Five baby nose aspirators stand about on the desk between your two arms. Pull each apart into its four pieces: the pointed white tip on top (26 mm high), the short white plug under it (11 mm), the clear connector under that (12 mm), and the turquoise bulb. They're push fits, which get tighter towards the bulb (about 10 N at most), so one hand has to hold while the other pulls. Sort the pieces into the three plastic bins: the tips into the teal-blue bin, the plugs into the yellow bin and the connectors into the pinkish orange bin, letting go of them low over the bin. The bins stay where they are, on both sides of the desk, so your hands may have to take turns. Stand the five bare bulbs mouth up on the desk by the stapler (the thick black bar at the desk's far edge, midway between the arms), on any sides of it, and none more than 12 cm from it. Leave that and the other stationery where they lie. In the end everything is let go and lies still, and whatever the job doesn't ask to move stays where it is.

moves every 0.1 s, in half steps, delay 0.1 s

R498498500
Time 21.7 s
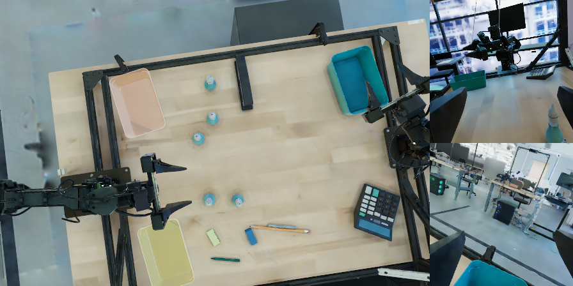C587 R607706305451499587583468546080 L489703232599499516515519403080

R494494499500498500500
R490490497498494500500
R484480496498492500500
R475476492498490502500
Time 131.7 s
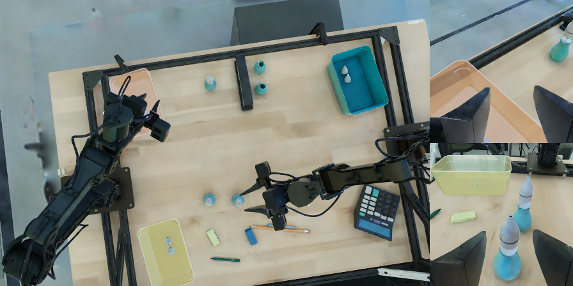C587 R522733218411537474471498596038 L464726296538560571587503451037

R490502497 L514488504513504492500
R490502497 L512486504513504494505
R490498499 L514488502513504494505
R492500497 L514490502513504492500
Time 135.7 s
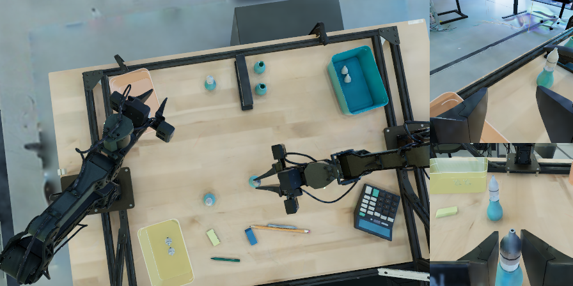C587 R539729238408538486484498599018 L469722297546544577585504447042

R592518574500514500490
R577516556500512500490
R550510534500508500490
R520504513
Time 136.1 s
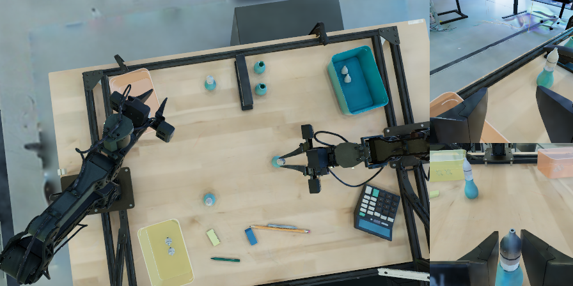C587 R551731247408537492490498600018 L469722297546544577585504447042

R506502503
hold
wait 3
L504500501500502500500
L518496501502506498500
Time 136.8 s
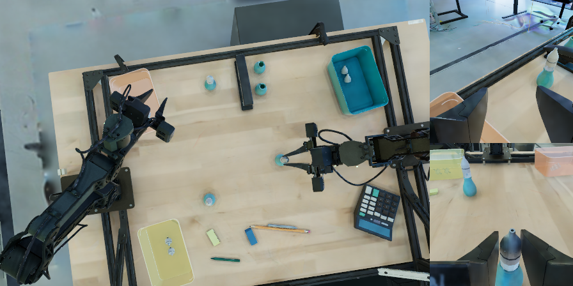C587 R552731247408537492490498600018 L469722297546544577585504447042

L536490505503510496500
L558484506505516495500
L576486503507520495500
L593486500507524495500
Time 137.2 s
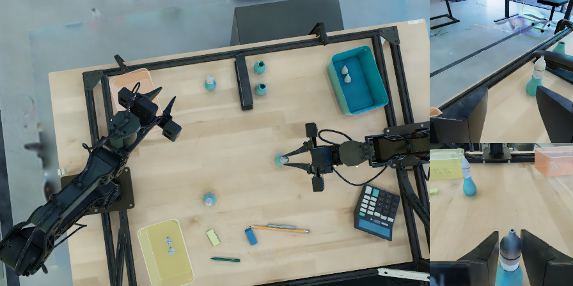C587 R552731247408537492490498600018 L482719297557540572578503437042

L606490493509528493500
L617494485509530491500
L627502474509530491500
L635508461507532491500
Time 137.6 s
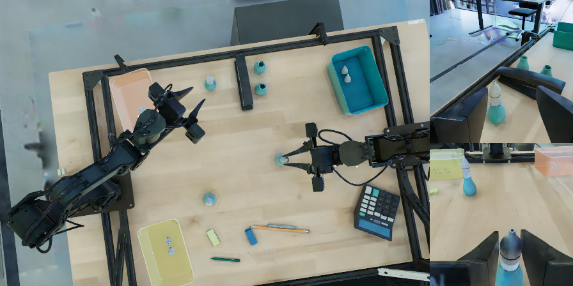C587 R552731247408537492490498600018 L503719293571533562565503424042

L635520447507534491500
L631530432508534489500
L623534419506534487500
L610540409506532489500
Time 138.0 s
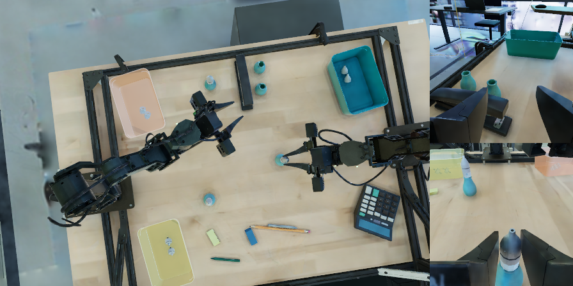C587 R552731247408537492490498600018 L529724279586525545546503411042

L597544403504530488500
L581548403503528490500
L564546408503526490500
L547542414503522492500
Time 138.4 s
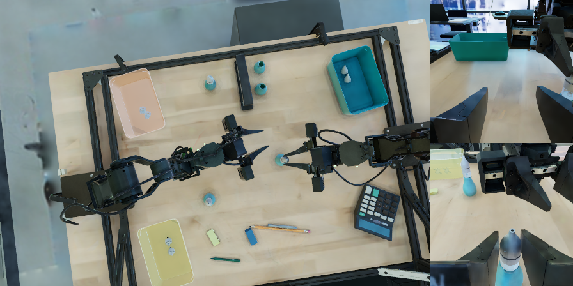C587 R552731247408537492490498600018 L545734259594518528527503404042

L535534430503518492500
L524524447501512494500
L511516467500508498500
L504506486
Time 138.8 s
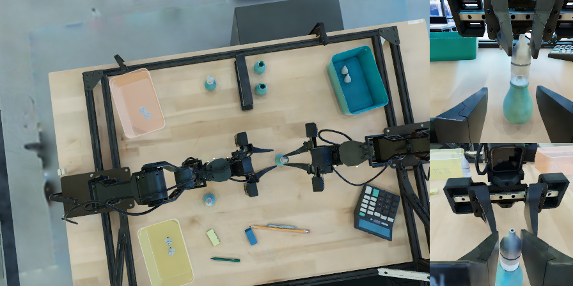C587 R552731247408537492490498600018 L550739247597514518518503402042

hold
hold
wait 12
L516502502
L547502509
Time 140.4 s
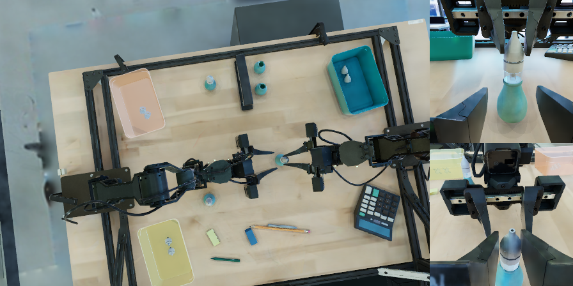C587 R552731247408537492490498600018 L551739248597514518518503402042

L557500508
L534500503
L508502501
hold
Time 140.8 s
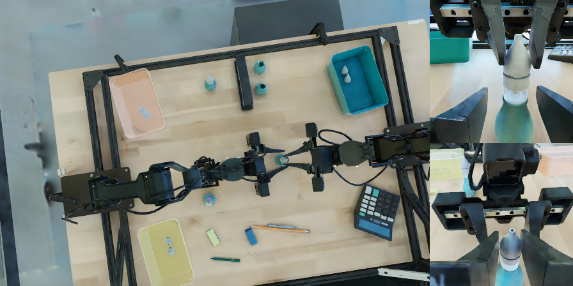C587 R552731247408537492490498600018 L558740249597515518518503402042

hold
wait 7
L500500502500500500466
L500500502500500500466
L500498500500500498479
